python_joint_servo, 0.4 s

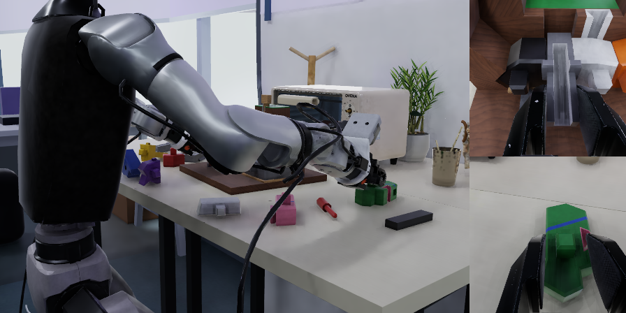R joints -38 -48 29 21 49 15 2, 424 -197 43, 89 26 -38, 28 -96 0, 32. L joints -16 50 -32 -33 -68 26 51, 312 128 48, 87 -7 -48, -8 -100 1, 22. Camera -232 -733 236, 55 81 -19, 83 -56 0
right.servo_j([-0.670, -0.831, 0.503, 0.359, 0.863, 0.267, 0.041])
right.gripper.move(0.032)
left.servo_j([-0.282, 0.879, -0.555, -0.568, -1.181, 0.447, 0.895])
left.gripper.move(0.022)

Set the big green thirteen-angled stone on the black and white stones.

right.servo_j([-0.678, -0.828, 0.508, 0.371, 0.861, 0.264, 0.053])
right.gripper.move(0.029)
left.gripper.move(0.009)
